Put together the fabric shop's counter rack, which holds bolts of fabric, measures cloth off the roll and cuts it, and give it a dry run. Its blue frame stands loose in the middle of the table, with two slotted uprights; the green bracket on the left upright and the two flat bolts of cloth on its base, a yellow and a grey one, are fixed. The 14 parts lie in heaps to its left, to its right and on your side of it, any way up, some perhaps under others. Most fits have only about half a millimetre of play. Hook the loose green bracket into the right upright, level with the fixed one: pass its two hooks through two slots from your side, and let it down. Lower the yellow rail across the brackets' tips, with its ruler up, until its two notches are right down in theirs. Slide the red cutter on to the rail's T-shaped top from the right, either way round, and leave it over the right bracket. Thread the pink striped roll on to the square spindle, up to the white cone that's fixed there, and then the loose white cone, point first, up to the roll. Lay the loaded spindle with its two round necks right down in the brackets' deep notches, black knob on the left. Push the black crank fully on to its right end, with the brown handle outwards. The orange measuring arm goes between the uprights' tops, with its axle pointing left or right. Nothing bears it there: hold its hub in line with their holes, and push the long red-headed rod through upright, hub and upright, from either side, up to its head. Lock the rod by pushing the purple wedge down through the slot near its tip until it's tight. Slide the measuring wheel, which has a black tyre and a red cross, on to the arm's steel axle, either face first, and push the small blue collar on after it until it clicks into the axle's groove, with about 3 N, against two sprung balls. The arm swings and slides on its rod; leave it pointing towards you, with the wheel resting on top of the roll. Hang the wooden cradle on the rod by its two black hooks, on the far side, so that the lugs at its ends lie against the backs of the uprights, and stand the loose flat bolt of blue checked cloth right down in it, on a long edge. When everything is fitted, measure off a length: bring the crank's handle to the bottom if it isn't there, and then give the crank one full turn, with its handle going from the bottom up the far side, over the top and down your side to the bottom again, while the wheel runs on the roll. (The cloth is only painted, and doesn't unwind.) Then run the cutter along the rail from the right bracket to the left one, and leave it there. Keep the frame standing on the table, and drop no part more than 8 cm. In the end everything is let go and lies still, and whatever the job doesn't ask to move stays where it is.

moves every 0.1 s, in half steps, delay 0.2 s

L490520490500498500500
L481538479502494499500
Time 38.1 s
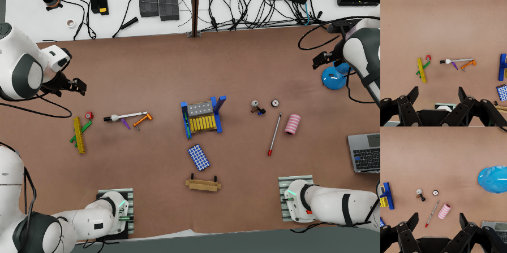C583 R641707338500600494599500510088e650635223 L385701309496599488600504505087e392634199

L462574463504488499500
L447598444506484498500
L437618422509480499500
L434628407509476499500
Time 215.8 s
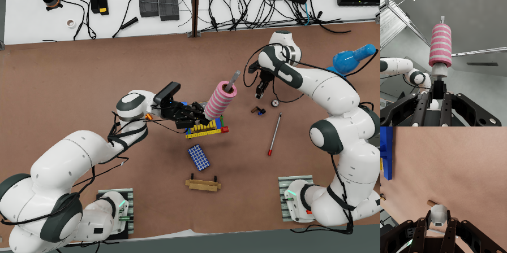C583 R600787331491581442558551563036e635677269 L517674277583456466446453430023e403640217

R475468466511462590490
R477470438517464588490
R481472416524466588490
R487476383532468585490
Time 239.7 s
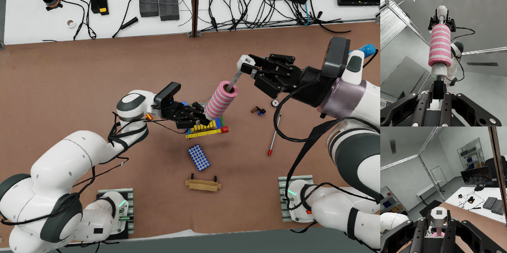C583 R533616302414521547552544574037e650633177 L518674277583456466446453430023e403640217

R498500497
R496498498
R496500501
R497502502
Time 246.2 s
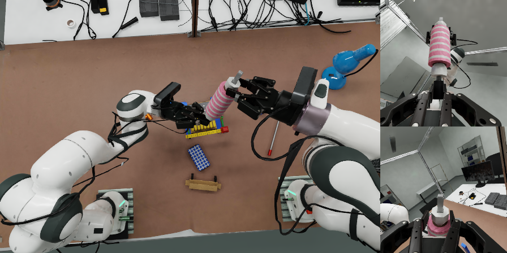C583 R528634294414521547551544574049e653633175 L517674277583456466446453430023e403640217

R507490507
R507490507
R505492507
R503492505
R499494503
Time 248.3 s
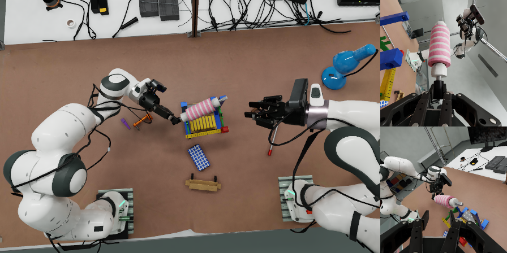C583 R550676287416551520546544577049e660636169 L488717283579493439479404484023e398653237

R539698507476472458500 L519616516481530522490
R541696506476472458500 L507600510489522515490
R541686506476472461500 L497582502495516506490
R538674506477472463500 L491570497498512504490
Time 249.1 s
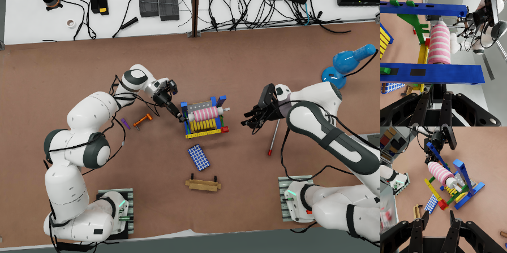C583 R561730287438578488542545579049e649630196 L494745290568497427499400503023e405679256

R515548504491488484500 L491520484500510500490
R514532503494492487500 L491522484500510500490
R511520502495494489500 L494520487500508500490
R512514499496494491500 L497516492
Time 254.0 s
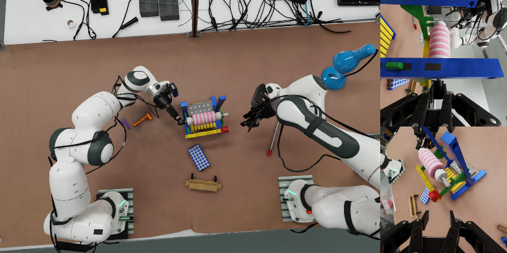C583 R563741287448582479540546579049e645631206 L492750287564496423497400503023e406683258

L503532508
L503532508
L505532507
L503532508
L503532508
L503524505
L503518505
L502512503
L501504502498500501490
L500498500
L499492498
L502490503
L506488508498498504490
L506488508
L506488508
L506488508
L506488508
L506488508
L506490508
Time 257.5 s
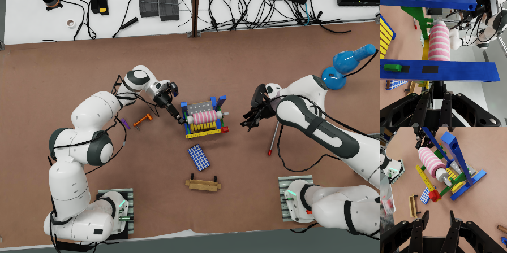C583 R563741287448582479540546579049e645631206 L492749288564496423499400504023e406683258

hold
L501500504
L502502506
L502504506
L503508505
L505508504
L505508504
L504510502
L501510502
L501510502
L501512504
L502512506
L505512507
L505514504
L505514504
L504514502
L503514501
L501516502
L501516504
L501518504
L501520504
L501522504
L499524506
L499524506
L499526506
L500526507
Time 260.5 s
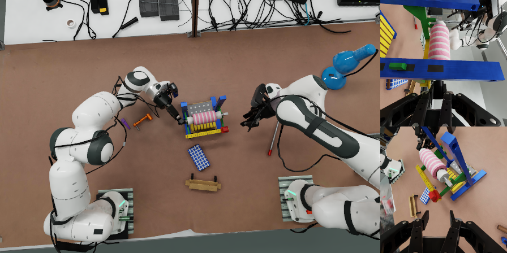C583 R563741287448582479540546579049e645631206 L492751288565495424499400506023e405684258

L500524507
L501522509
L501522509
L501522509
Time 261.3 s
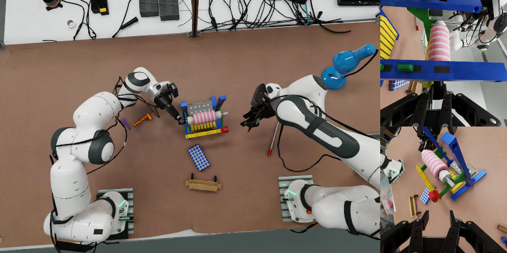C583 R563741287448582479540546579049e645631206 L493753288565495424498400505023e406686259

L498502497
L498502494
L498502494
L499500496
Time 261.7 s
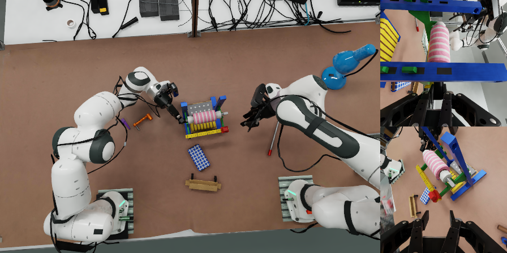C583 R563741287448582479540546579049e645631206 L492754289565495424497400504023e406687259

hold
hold
hold
hold
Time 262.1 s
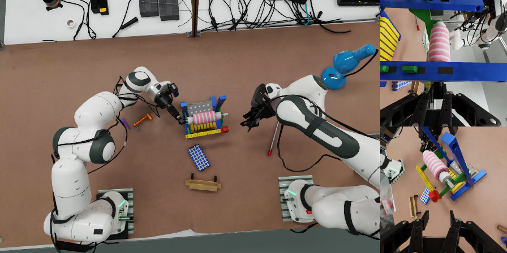C583 R563741287448582479540546579049e645631206 L492755289564496424498400504023e406687259

hold
L499504498497500499490
L499510498
L499518498
L499524498
L499526498499498498490
L499526498
L499524498
L502522499
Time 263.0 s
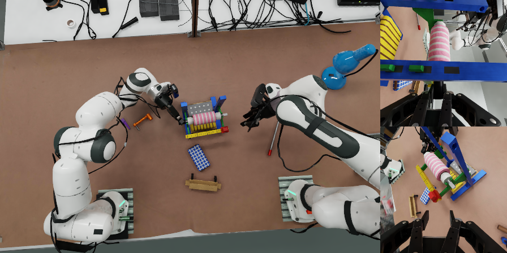C583 R563741287448582479540546579049e645631206 L492757288565495424498400505023e406689259

L502516499
L502514499
L502512499
L502510499
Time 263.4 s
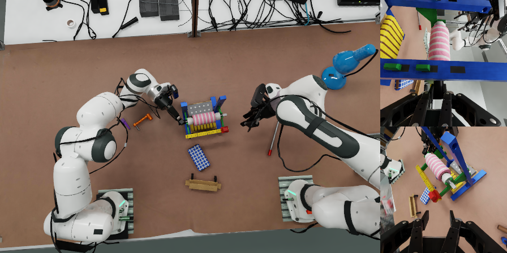C583 R563741287448582479540546579049e645631206 L492759288565495424498400506023e406690260

L502510499
L502510499
L502510499
L502510499
L502508499
L502506499
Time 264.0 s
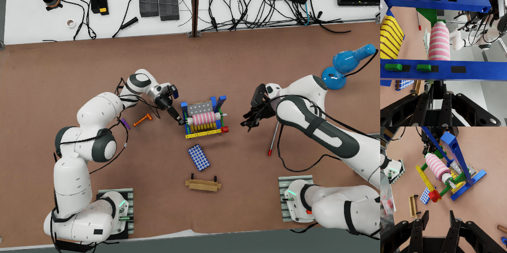C583 R563741287448582479540546579049e645631206 L492759288565495424498400505023e406690260

L502506499
L502506499
L502506499
L502506499
L502506499
L502506499
L502506499
L502506499
R499500503500500500489 L502506499501498502522
R499500503500500500489 L502506499501498502522
R499500503500500500490 L502506499501498502522
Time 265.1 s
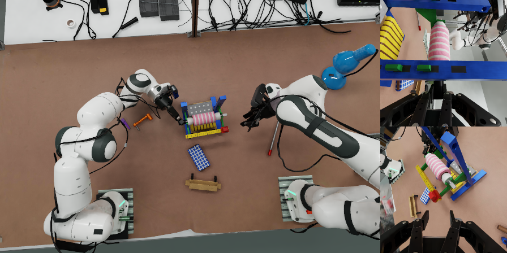C583 R563741287448582479540546579049e645631206 L492759288565495424497400505023e406690260

L501500497498500501514
L496490498
L494486502
L494486502
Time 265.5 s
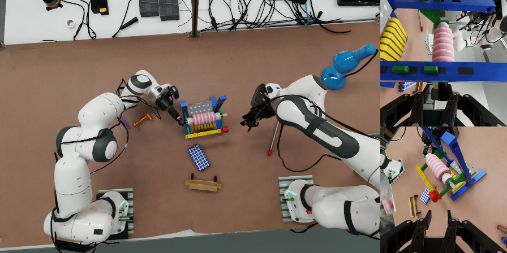C583 R563741287448582479540546579038e645631206 L493762288566496425498400504045e406691260

L494484502
L494486502
L494486502
L495490503
R516510506498502494500 L485490513
R529520514495504486500 L475492524
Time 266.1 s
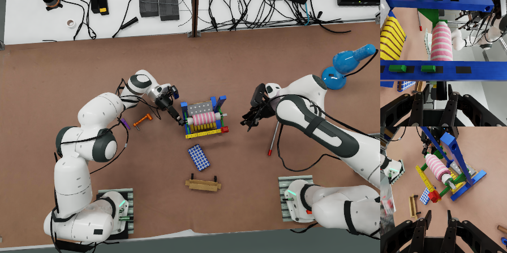C583 R563741288447582479540546579038e645631207 L493761288565495424497400504045e406691260

R554538529492508474500 L458498545
R575554546488512462500 L443504566
R597572564487516449500 L428510523
R612586576484520438500 L420518472
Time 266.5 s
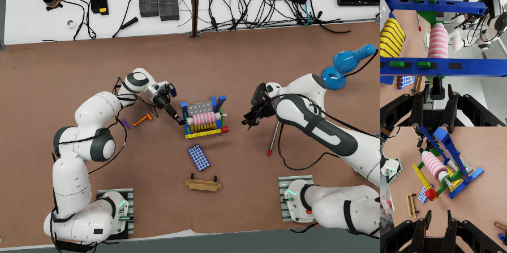C583 R566744289451585478544545578038e644632209 L489758291566495425497400504045e404690260

R623594583485522433500 L430522429
R625596587487524431500 L441516403
R620592583492524432500 L453506404
R616584581496524435500 L462500412
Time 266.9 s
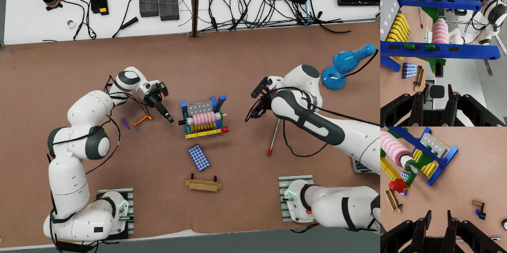C583 R582756300475594477562534571038e642634220 L477760290565494424498400506045e399689261

R600568568499520442500 L477500441
R584554556502516450500 L487502463506498501500
R562544537503512462500 L495506482507498500500
R546540522504508471500 L499512491507498500500
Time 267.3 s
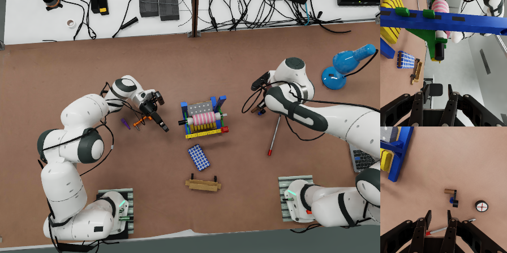C583 R598770311500597477576515563038e639640233 L472759279564492424497400507045e397681258

R533536506504506481500 L499514496506498498500
R526532499504504485500 L499514496
R522520500505502489500 L499512496
R520510501505502489500 L499508496
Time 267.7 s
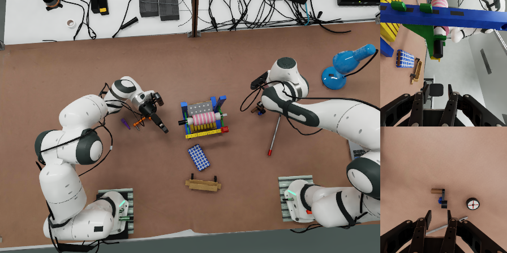C583 R603777314510597476579507561038e637644239 L472759278565493424497400506045e397679257

R519500499505502489500 L499504498
R517496500505502489500
R517494500505502489500
R517494500505502489500
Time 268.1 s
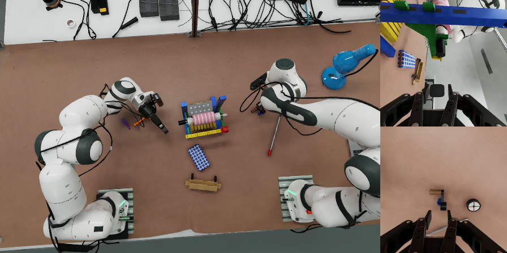C583 R603780314510597476579507560038e636645241 L471760278565494424496400505045e397679257

R514494500504502492500
R511494498
R507494495
R504494495
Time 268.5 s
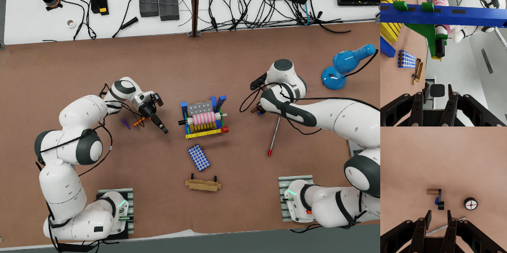C583 R604780315513597478580503560038e636645241 L471760278565494424496400504045e397679257

R504494495
R503494493
R504496495
R502498496
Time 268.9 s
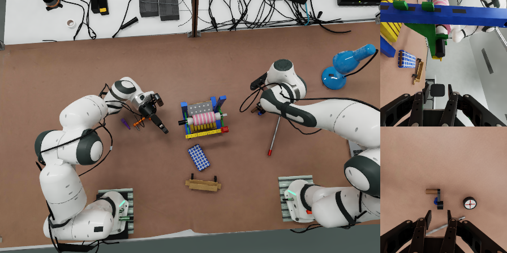C583 R605780315514597478580502560038e636645241 L472760278565494424497400504045e398679257

hold
hold
hold
hold
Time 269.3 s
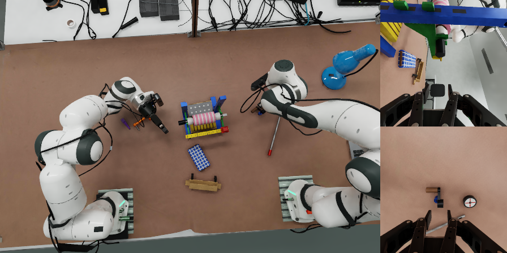C583 R605779314514597478580502560038e637644240 L471760278565494424497400504045e398679257

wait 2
R501518497
R503536493502498499500
R505556489
R505570487
R505570489
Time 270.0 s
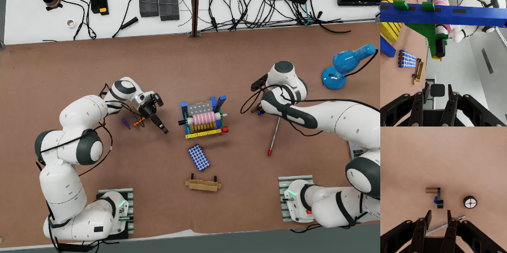C583 R605780314514597479580501560038e637644240 L471760278565494424497400504045e398679257

R504566492
R503554498
R503544501
R501534502
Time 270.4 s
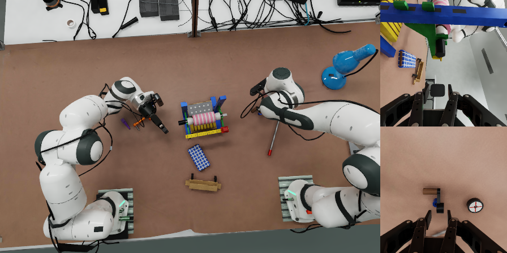C583 R607789311514597480579501561038e636646242 L471760278565494424497400504045e398679257

R499528503
R499522503
R498518504
R498514504
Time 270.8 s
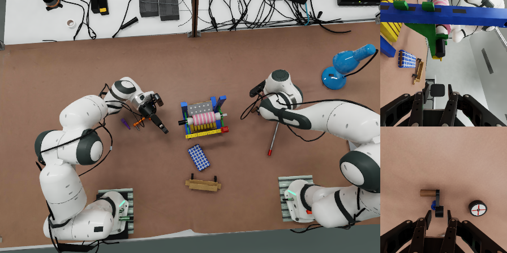C583 R607793310514597480579501561038e635647244 L471760278565494424497400504045e398679257

R498514504
R498512504
R498512504
R498512504
R498510504
R497506507
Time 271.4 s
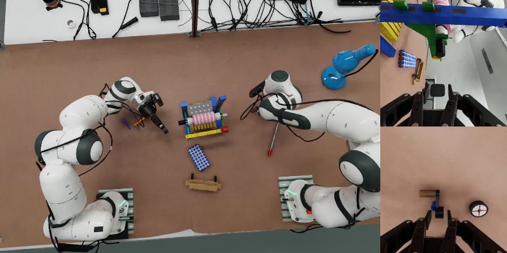C583 R607793310514597480580501561038e635647244 L471760278565494424497400504045e398679257

R497500507
R497498507
R499496506
hold
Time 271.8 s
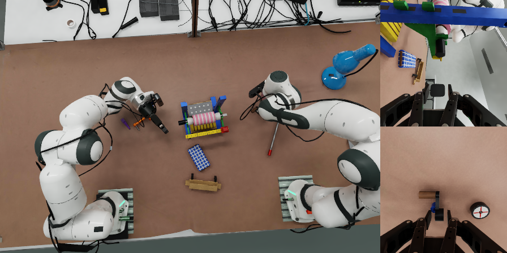C583 R607795310515597479580501560038e635648245 L471760278565494424497400504045e398679257

hold
hold
hold
hold
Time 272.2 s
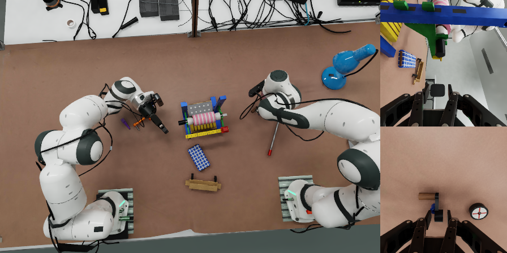C583 R607795311515597480580501560038e635648245 L471760278565494424497400504045e398679257

hold
hold
hold
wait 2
R500500500501500502462
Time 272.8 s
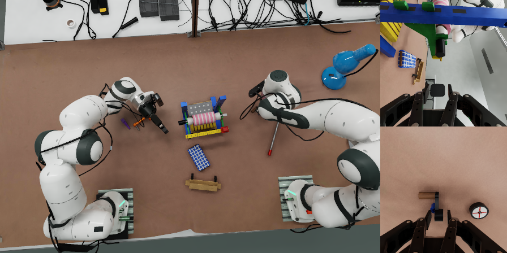C583 R607795311515597479580501560038e635648245 L471760278565494424497400504045e398679257

R500500500501500502462
R500500500501500502463
R500500500501500502478
R500500500501500502482
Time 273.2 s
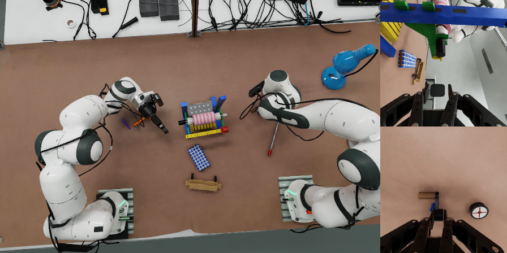C583 R607795311515597479580501560021e635648245 L471760278565494424497400505045e398679257

R500500500501500502482
R500500500501500502482
hold
hold
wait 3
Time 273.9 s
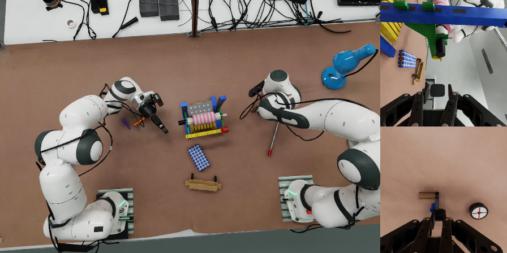C583 R607795311515597480580501560019e635648245 L471760278565494424497400505045e398679257

R499500496
R499500496
R499500496
R499500496
R499500496
R499500496
R499500496
R499500496
R499500496
R499500496
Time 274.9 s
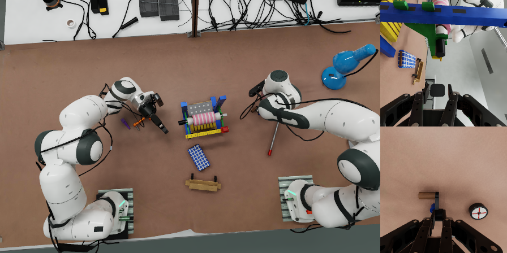C583 R607795311514597480580500560019e635648245 L471760278565494424496400505045e398679257

R499500496
R499500496
R501482497
R500466500
R498440497502506499490
R494414495502512499490
R480422478508542494490
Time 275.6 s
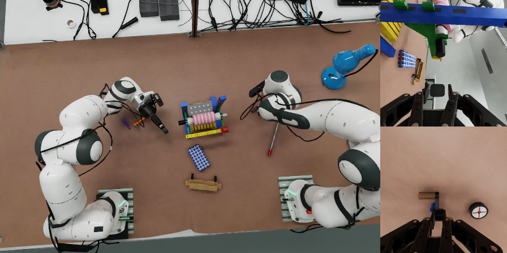C583 R607794311514597480580500560019e635647244 L471760278565494424496400505045e398679257

R468440461513570491490
R458464446517590489490
R451482436518598488490
R449490440519602489490
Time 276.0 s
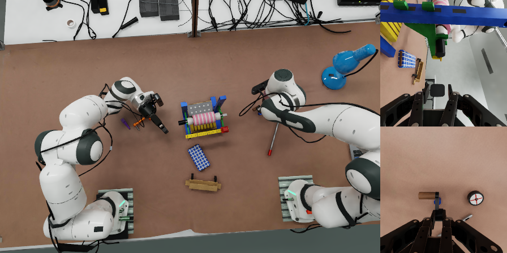C583 R606786308513597481590496543019e636643238 L471760278565494424496400505045e398679257

R452490443521604488490
R454488447522604490490
R454484451522606490490
R453482450522606490490
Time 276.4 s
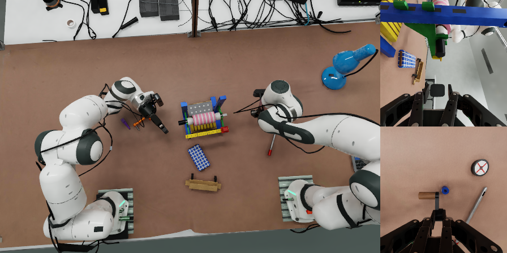C583 R599786298511598484599488494019e635640232 L471760278565494424496400505045e398679257

R453482450522606490490
R452482451522604490490
R452484451522604490490
R456484453523602487490
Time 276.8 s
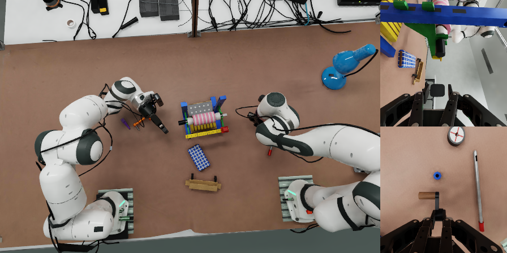C583 R593787289510599488581485443019e634638227 L471760278565494424496400505045e398679257

R457484455523602487490
R461484461523596487490
R462486466523590487490
R472500480519568489490
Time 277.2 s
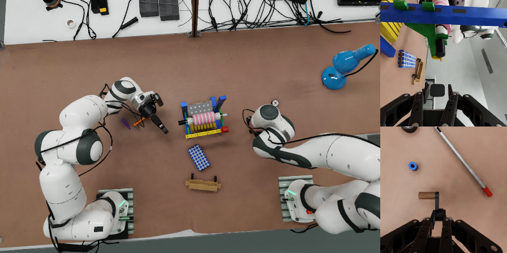C583 R586787280511599491540487409019e633637222 L471760278565494424496400505045e398679257

R478516493515548494490
R486528505512528497490
R493538515508516497490
R492532520505508497490
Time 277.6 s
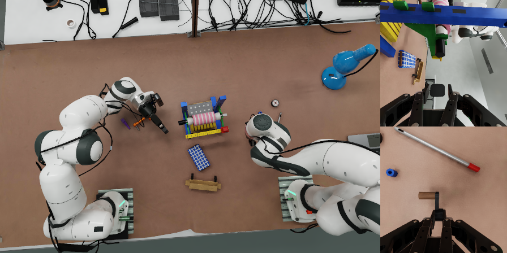C583 R583788274513599493507492401019e632636221 L471760278565494424496400505045e398679257

R489522522505504497490
R486512522505502497490
R484504523506502498490
R483500524506502498490
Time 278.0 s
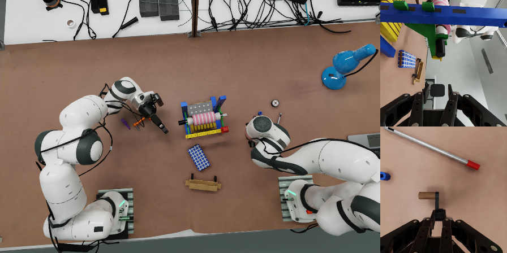C583 R584792273513599493503493400019e630637222 L471760278565494424496400505045e398679257

R483500524506502498490
R485500520
R486502515
R491504508
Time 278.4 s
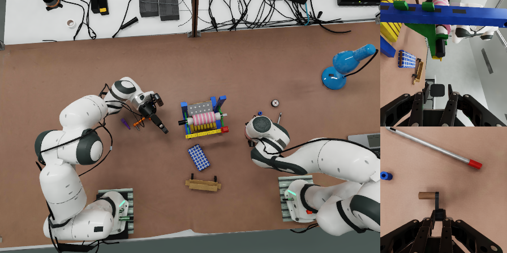C583 R583792274513599495503495400019e630638223 L471760278565494424496400505045e398679257

R498504504
hold
R504498499
R503496498
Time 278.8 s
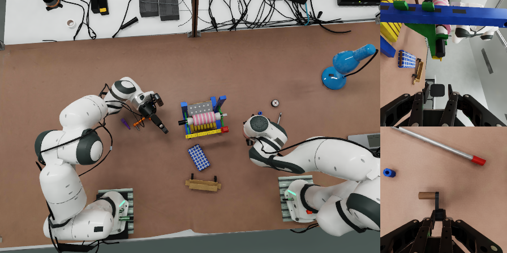C583 R581792276513599496502496400019e628639224 L471760278565494424496400505045e398679257

R503496498
R503496498
R503496498
R503496498
R503496498
R503496498
R503504498
R503514498
R503522498
R503528498503500501490
R502532499
R499534498
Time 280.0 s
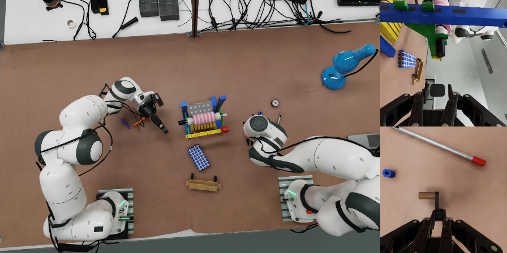C583 R582793276514599496503495400019e628639224 L471760278565494424496400505045e398679257

R499532498
R499528498
R497522499
R496516498
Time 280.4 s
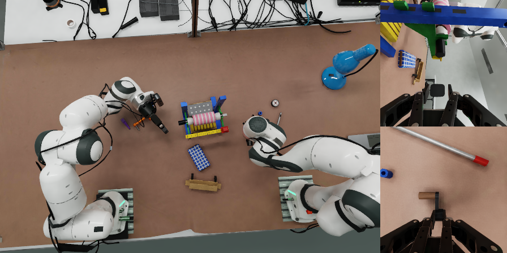C583 R582796276515599496503496400019e626640226 L471760278565494424496400505045e398679257

R494514499
R494512499
R494512499
R496512498
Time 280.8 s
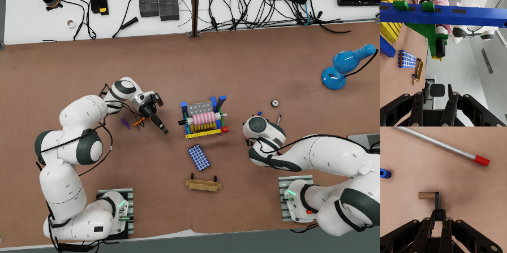C583 R582797276515599496503496400019e626641227 L471760278565494424496400505045e398679257

R501510497
R502506499
hold
hold
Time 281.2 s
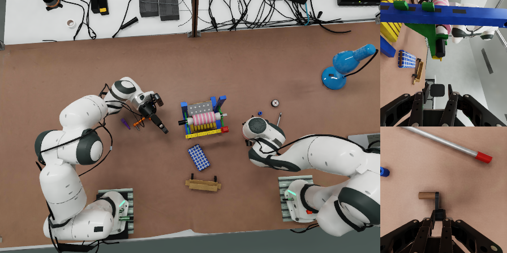C583 R582798276514599497502497400019e625641227 L471760278565494424496400505045e398679257

hold
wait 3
R502498499500500500540
R502498499500500500540
R502498499500500500540
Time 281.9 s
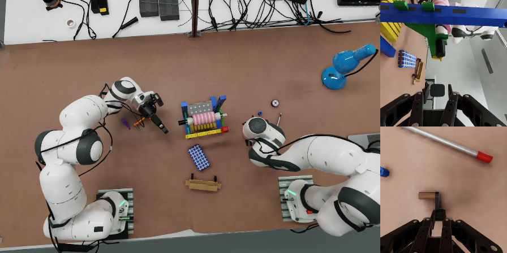C583 R582799276514599497502497400019e625641227 L471760278565494424496400505045e398679257

R500498500500500500540
R498498501500500500540
R498496501500500500532
R498496501500500500520
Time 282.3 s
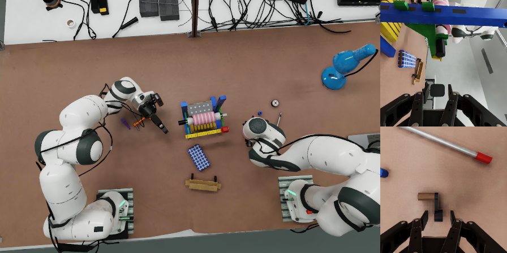C583 R582799276514599497502496400058e625641227 L471760278565494424496400505045e398679257

R498498501500500500508
R498496501
R498496501
R498498501
